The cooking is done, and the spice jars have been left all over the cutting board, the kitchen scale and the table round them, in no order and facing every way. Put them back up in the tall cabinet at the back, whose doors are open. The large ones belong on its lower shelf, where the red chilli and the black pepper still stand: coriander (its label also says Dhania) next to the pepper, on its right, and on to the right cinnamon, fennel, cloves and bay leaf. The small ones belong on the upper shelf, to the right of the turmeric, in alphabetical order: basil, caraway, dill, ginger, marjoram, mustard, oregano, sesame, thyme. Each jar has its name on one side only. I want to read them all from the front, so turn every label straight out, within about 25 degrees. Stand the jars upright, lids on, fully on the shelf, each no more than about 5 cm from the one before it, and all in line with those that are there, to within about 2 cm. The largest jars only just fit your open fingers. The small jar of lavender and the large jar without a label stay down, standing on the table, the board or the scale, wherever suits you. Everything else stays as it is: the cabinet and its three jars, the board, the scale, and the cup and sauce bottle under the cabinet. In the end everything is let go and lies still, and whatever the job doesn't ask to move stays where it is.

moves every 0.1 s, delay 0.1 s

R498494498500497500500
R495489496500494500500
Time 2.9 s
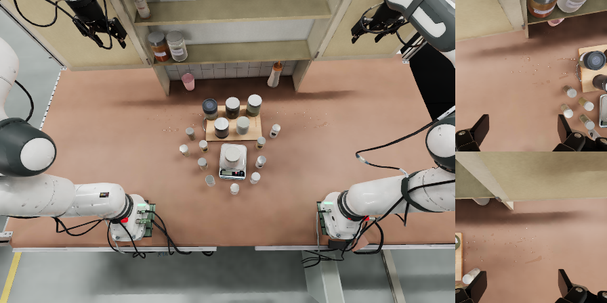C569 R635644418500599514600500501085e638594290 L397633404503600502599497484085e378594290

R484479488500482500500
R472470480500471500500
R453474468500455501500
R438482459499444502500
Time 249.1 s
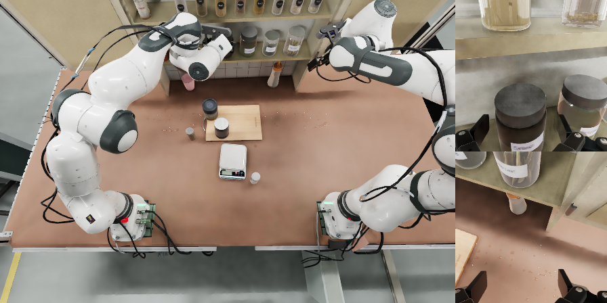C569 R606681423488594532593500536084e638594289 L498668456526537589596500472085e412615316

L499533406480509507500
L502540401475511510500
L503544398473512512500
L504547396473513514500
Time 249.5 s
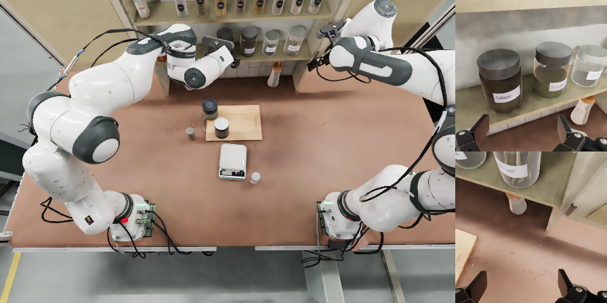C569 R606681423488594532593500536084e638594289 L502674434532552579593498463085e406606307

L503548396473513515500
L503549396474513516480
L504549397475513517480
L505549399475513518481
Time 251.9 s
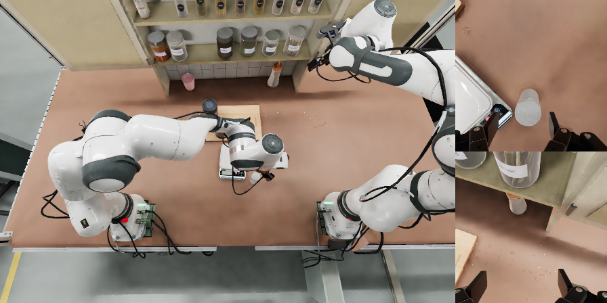C569 R606681423488594532593500536084e638594289 L537730311503600501565499424065e427614296

L491508487498502503500
L491508488498502503500
L492506491499501503500
L493503495
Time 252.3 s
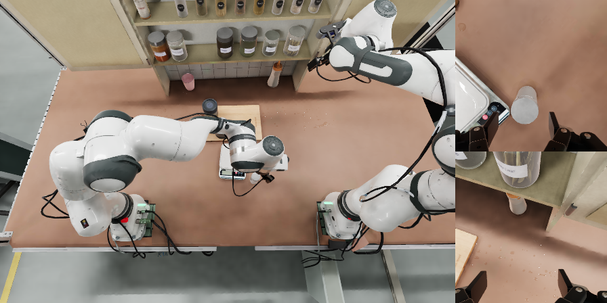C569 R606681423488594532593500536084e638594289 L536732309501600500564499423065e427615297

L494500498
L496498500
L497498501
L497498501
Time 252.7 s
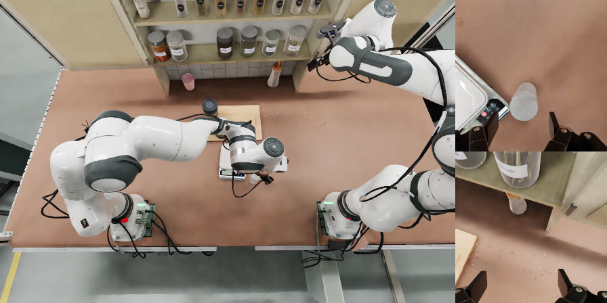C569 R606681423488594532593500536084e638594289 L535733308500600500564500423065e427615297

L498498501
L498498501
L498497501
L498497501
L498497501
L498498500
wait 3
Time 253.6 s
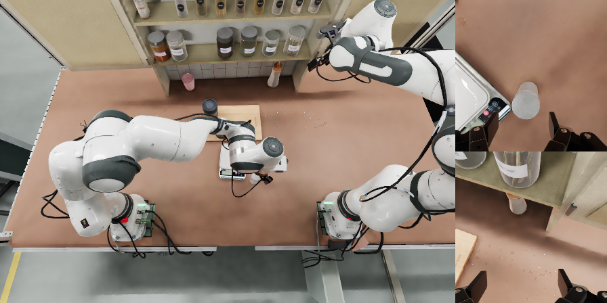C569 R606681423488594532593500536084e638594289 L534732308499600500564500423065e427615296

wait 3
L503507500
L504514500
L504526501
L506538502
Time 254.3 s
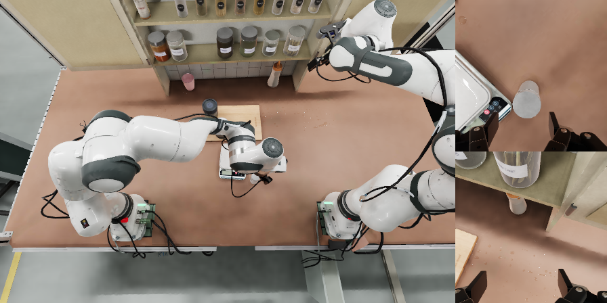C569 R606681423488594532593500536084e638594289 L534733308499600501564501423065e427615296

L508544502
L508545503
L509538503
L509529503
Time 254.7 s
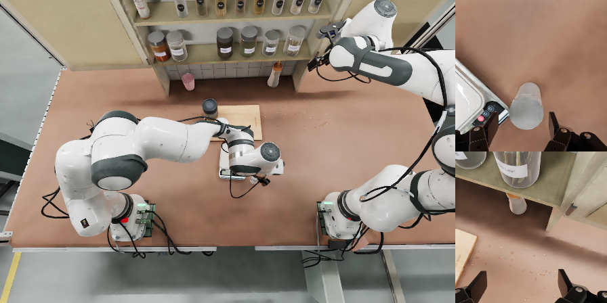C569 R606681423488594532593500536084e638594289 L533743308498600500564501423065e430618298

L509519503500500498460
L509512503500500498460
L509507504500500498460
L508506504500500499473
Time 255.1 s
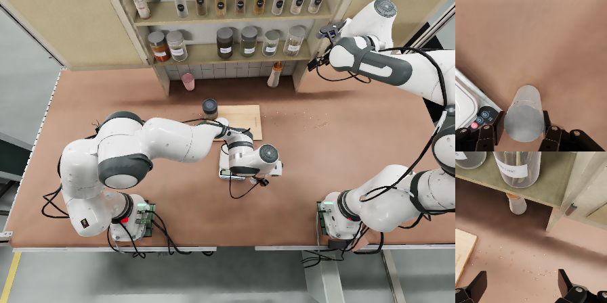C569 R606681423488594532593500536084e638594289 L533747308499600499564500423046e431620299

L508506504500500499479
L508506504500500499479
L507497503500500499479
L505488501
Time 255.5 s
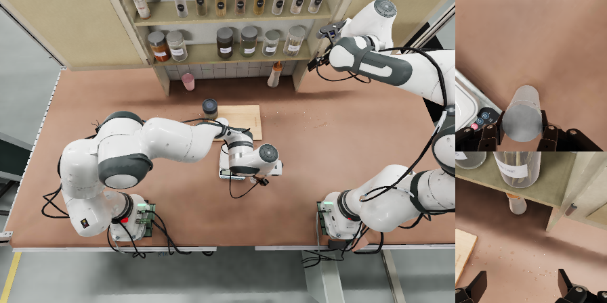C569 R606681423488594532593500536084e638594289 L533747308499600500564500423044e431620299

L504475499
L503462497
L517467498500504500490
L530476499499506501490
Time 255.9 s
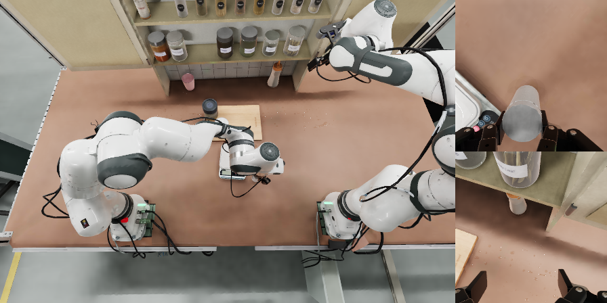C569 R606681423488594532593500536084e638594289 L536743310501600501564500423043e431620299

L538489501499507501490
L543502502498508502490
L537509501498506502490
L529510500498505502490
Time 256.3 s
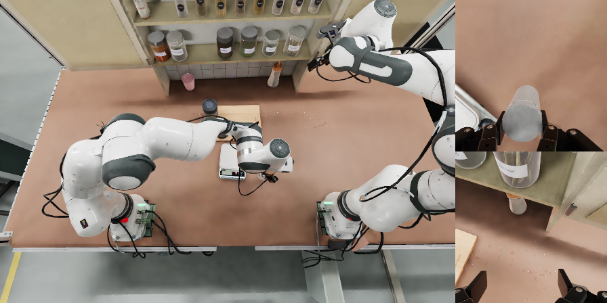C569 R606681423488594532593500536084e638594289 L544738310501600501560500420043e434623299

L519507500499504502490
L511501499499503502490
L506496499500503502490
L503494499500503502490
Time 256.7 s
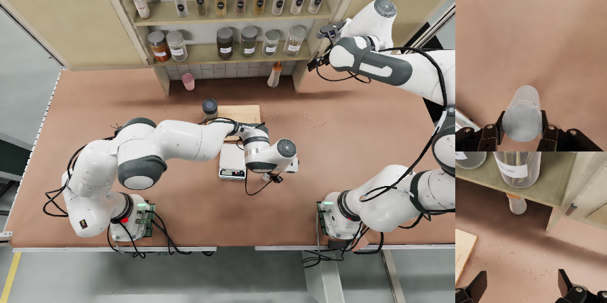C569 R606681423488594532593500536084e638594289 L550742311501600500559499419043e439629300

L501494498500503502490
L501495498
L501497498
L501499498
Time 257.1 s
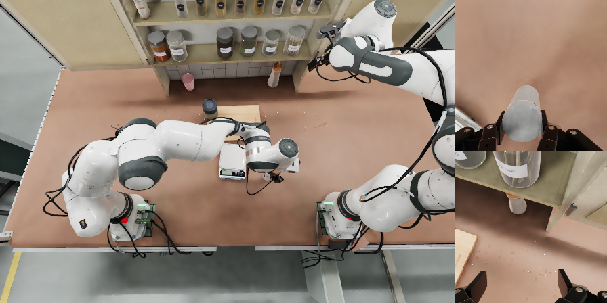C569 R606681423488594532593500536084e638594289 L550740311500600500558500418043e439630300

hold
hold
hold
hold
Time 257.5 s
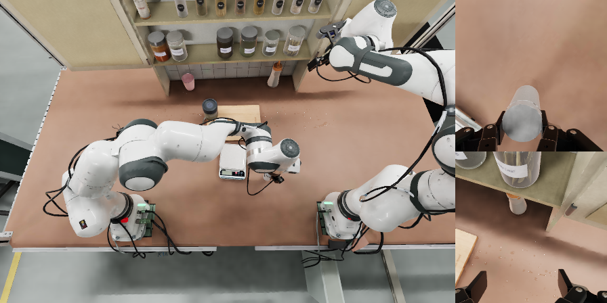C569 R606681423488594532593500536084e638594289 L550740310499600500557500418043e439630300

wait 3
L500505500
L500511499
L500516499
L501520500
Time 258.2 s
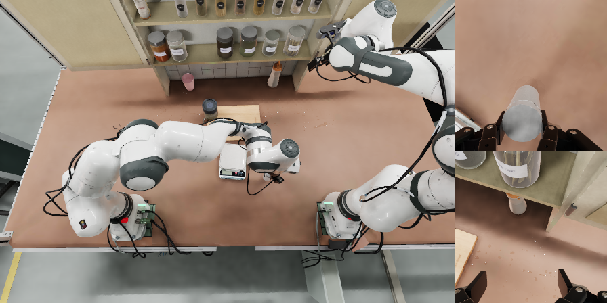C569 R606681423488594532593500536084e638594289 L550742310499600499557500418043e440631300

L503518501
L504515502
L505511502
L505507502
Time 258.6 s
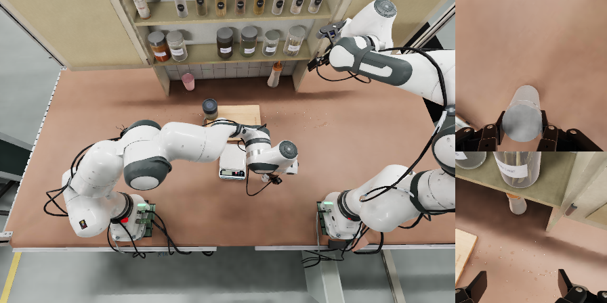C569 R606681423488594532593500536084e638594289 L549747310498600498557500418043e441633300

L505505502
L504505501
L504505501501500498522
L504506501501500498522
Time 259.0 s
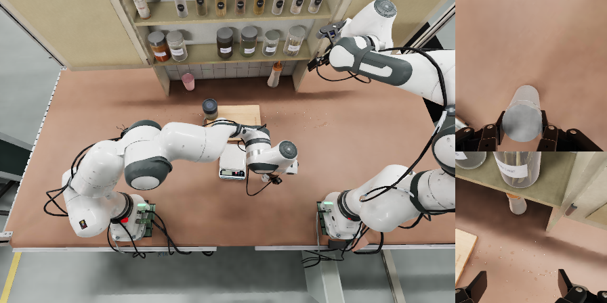C569 R606681423488594532593500536084e638594289 L549747310498600498557500418043e441633301

L504505501501500498522
L503504501501500498515
L500493500
L498482499
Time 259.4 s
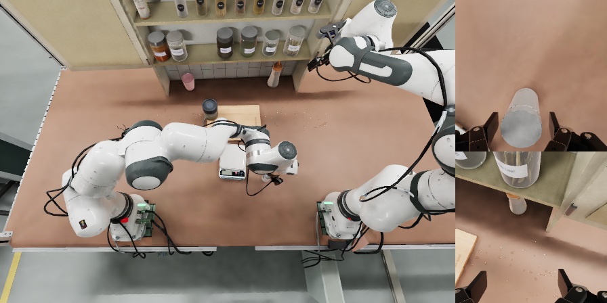C569 R606681423488594532593500536084e638594289 L551748311499600499557499418065e441634301

L495466498
L493451497
L486450498501509500500
L478454500501519500500
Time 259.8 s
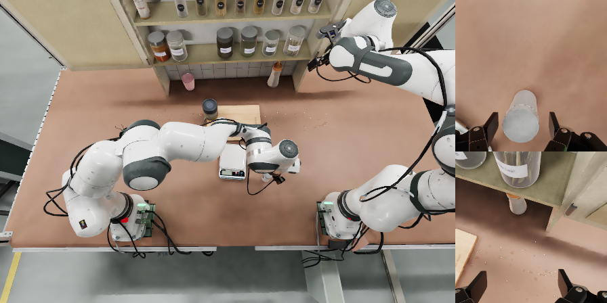C569 R606681423488594532593500536084e638594289 L552742311502600500556499417065e440631300

L472470502503524494500
L467484504505525489500
L463495504507525482500
L458500502508525478500
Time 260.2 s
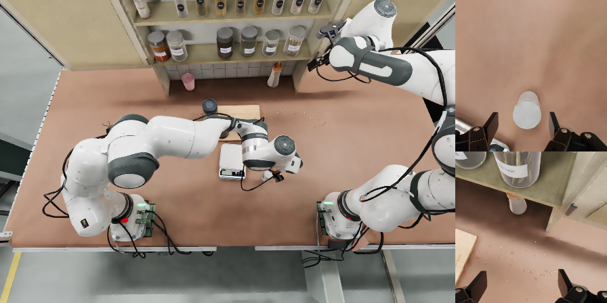C569 R606681423488594532593500536084e638594289 L553733313512599503536499407065e434623301

L455501500507525474500
L452500499506525472500
L453500498504525470500
L455501499502524469500
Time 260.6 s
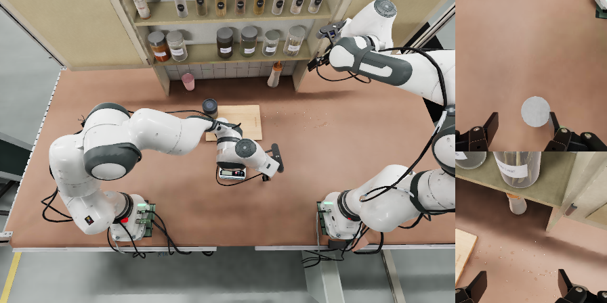C569 R606681423488594532593500536084e638594289 L548735315542591503509499400065e423616305

L460501498499524468500
L466502498497523467500
L477502497494520471500
L486502496492516474500e461563582
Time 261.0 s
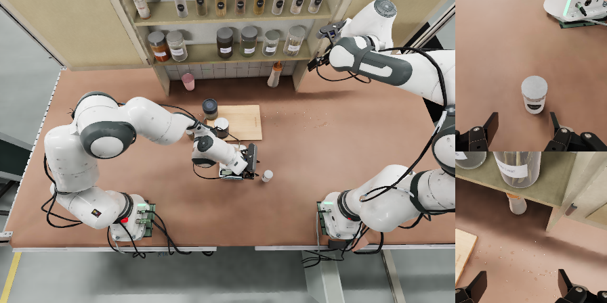C569 R606681423488594532593500536084e638594289 L537736317568573490483502402065e414619319

L496499495492511481500
L503493493493508486500
L507489494495504491500
L508487496497502494500
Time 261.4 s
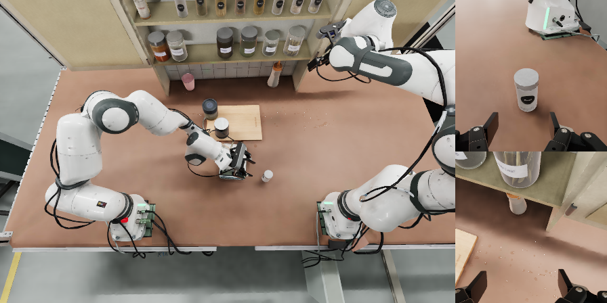C569 R606681423488594532593500536084e638594289 L533739316577559476471500404065e406634338

L506488496499501497500
L503488496
L501489497
L499492499
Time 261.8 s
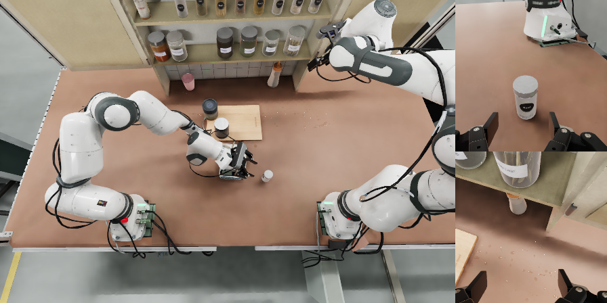C569 R606681423488594532593500536084e638594289 L535738315579555475470500405065e404638340

L497495501
L495498502
L495501501
L495502499
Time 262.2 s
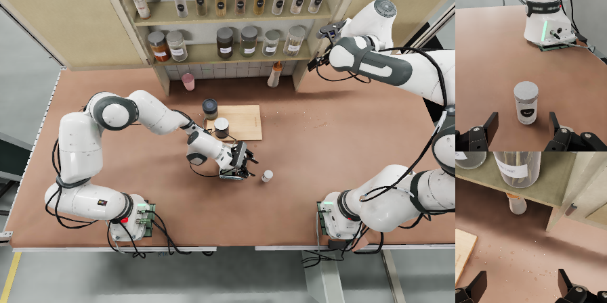C569 R606681423488594532593500536084e638594289 L536736316580554475470500405065e404637341

L496502497
L497501496
L497500497
L498500499
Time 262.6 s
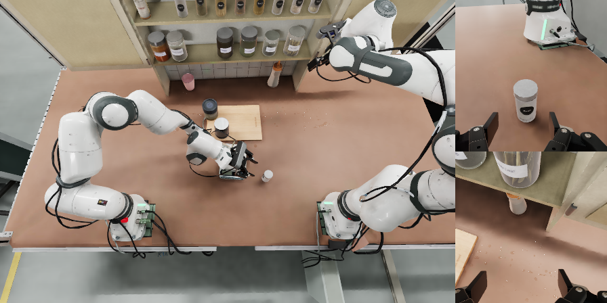C569 R606681423488594532593500536084e638594289 L535736315580555474469500405065e403637341

hold
hold
hold
hold
hold
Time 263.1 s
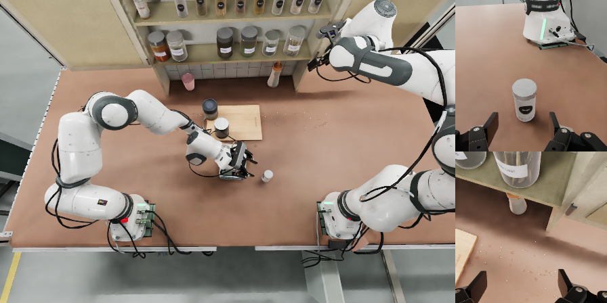C569 R606681423488594532593500536084e638594289 L534736315579555474469500405065e403637341

hold
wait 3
L506507500
L512513501
L524525499
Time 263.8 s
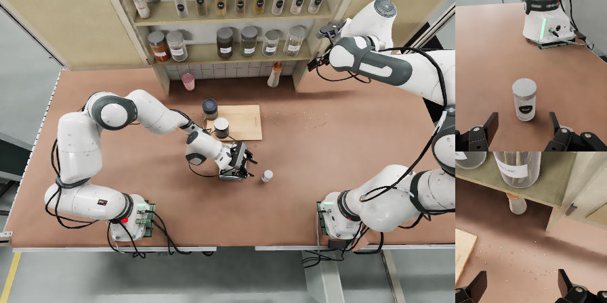C569 R606681423488594532593500536084e638594289 L534736315579556474469500405065e404637340

L535536497
L549543494
L557546490
L557543489499499497500
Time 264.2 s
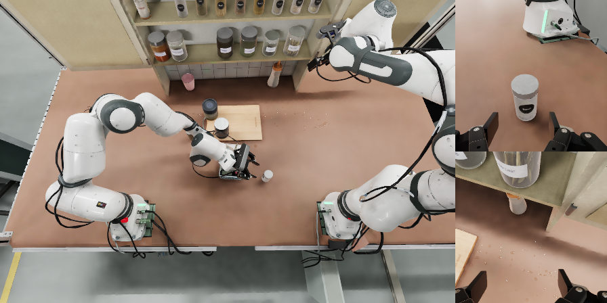C569 R606681423488594532593500536084e638594289 L538741315578558475469500405065e408639339

L552539490499499497500
L542532495e529546498
L533525498e520538500
L522520502500499498460
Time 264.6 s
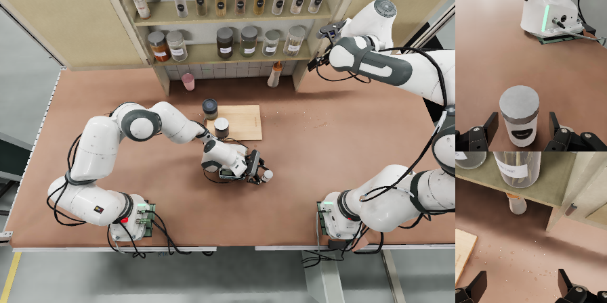C569 R606681423488594532593500536084e638594289 L551750310578557474469500405065e420649337

L515515501499499498460
L511513501499499499460
L510511501499499499473
L509511500499499499479
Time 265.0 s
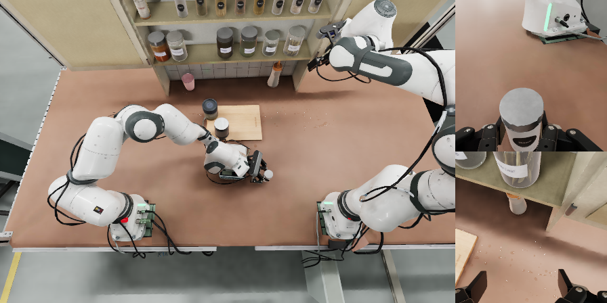C569 R606681423488594532593500536084e638594289 L554752311579556475469500405043e421652337

L509511500499499499479
L505500499499500499479
L499490498
L488469500
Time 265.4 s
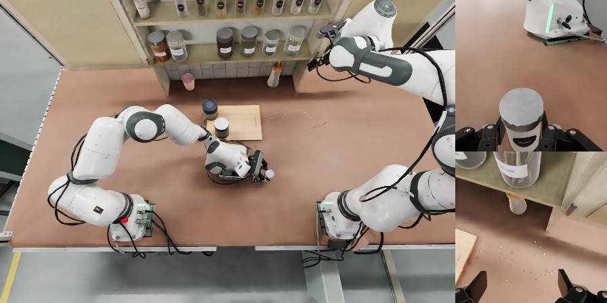C569 R606681423488594532593500536084e638594289 L555751311579556475470500405043e421653338

L478448504
L466429518500497501490
L454419531501495503490
L440419543502487505490
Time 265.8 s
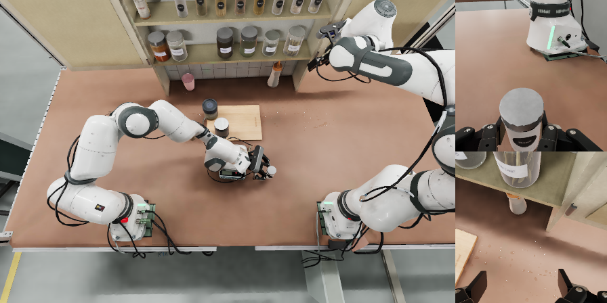C569 R606681423488594532593500536084e638594289 L555738314582551475471499404043e415648339

L431424548501480506490
L424432548501474507490
L422434547501470506490
L421435548501467505490
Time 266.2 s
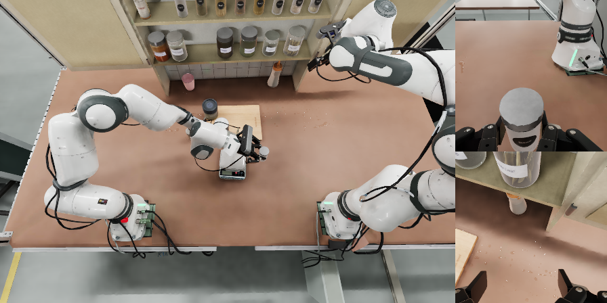C569 R606681423488594532593500536084e638594289 L542715331585552490489498401043e401626333

L420435552502465505490
L419436556502463504490
L418437559502462504490
L418438561502461504490
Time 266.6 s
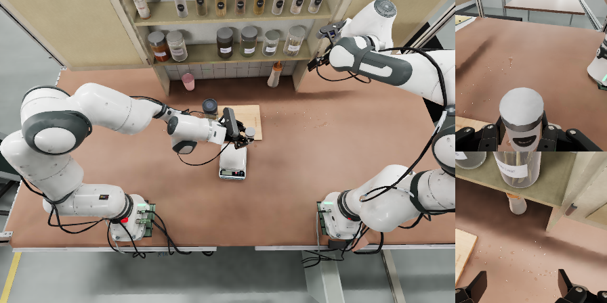C569 R606681423488594532593500536084e638594289 L525696347583554516521496402043e392604310

L418440561503461504490
L419440564503460504490e503483380
L419434567505459503490e491490401
L425427565505460501490
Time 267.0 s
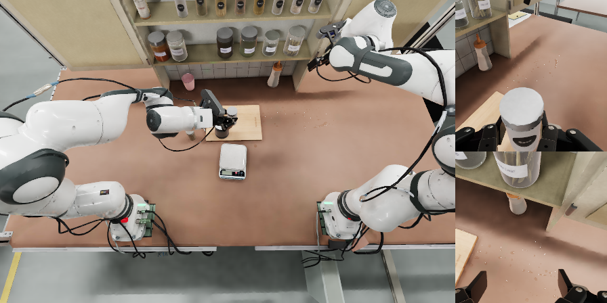C569 R606681423488594532593500536084e638594289 L504683366570558542554497416043e389594283

L449438542505472499490
L454440537503474497490
L450444543502473497490
L440440554501469497490
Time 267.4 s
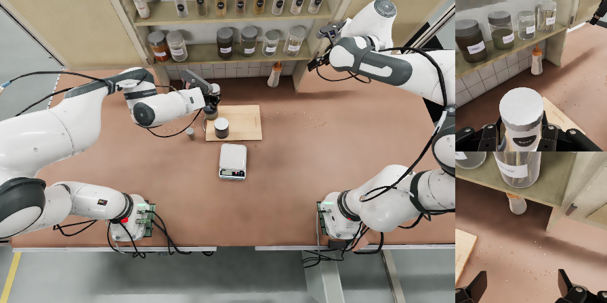C569 R606681423488594532593500536084e638594289 L487668382550558565578502438043e383593268

L435434560502468496490
L434431560502468495490
L434430559503469495490
L433431561503470496490
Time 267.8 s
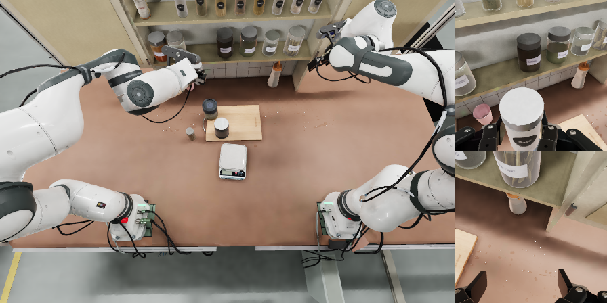C569 R606681423488594532593500536084e638594289 L469654401527558577593503465043e380592266

L432433563503473496490
L433435565503475496490
L439442564502483495490
L445449564502490496490
